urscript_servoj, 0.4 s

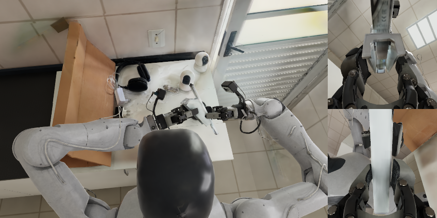R joints 17 -16 -12 -100 81 -38 66, 358 -154 313, -11 99 9, 57 14 -81, 32. L joints 124 67 -129 -123 -74 -40 28, 370 -106 334, 30 -95 7, -54 -11 83, 44. Camera 3 6 1107, 44 0 -90, -4 -100 -2
servoj([0.3044, -0.2740, -0.2169, -1.7412, 1.4149, -0.6681, 1.1600]) # right
rq_move(186) # right
servoj([2.1669, 1.1608, -2.2516, -2.1449, -1.2835, -0.6932, 0.4973]) # left
rq_move(162) # left

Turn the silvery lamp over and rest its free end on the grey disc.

rq_move(255) # right
servoj([2.1592, 1.1612, -2.2501, -2.1454, -1.2866, -0.6889, 0.4917]) # left
rq_move(96) # left
